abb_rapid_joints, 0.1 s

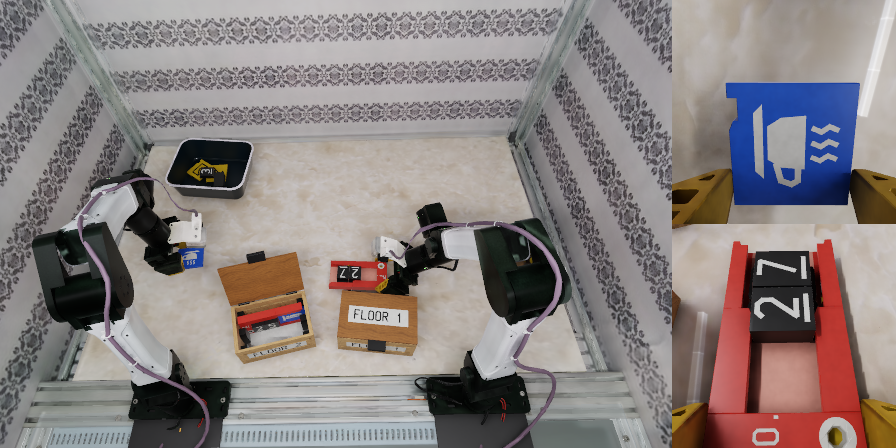R joints 12 101 44 -18 -47 -66, 272 -125 22, 3 75 -66, 100 -7 -3, 70. L joints 13 102 74 -66 12 96, 303 344 73, -2 -19 -98, -99 -14 5, 55. Camera -167 -41 893, 56 2 -83, -1 -100 -3
T_ROB_R: MoveAbsJ [12.0,100.7,44.2,-18.5,-47.1,-66.4], vmax, fine, tool0;
T_ROB_R: g_MoveTo 69.9;
T_ROB_L: MoveAbsJ [12.6,102.1,74.1,-65.6,11.6,95.7], vmax, fine, tool0;
T_ROB_L: g_MoveTo 55.4;

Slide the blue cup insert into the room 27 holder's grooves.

T_ROB_R: MoveAbsJ [11.2,97.4,42.4,-11.0,-46.0,-58.0], vmax, fine, tool0;
T_ROB_R: g_MoveTo 58.7;
T_ROB_L: MoveAbsJ [6.8,99.9,72.6,-62.7,12.2,90.4], vmax, fine, tool0;
T_ROB_L: g_MoveTo 48.6;
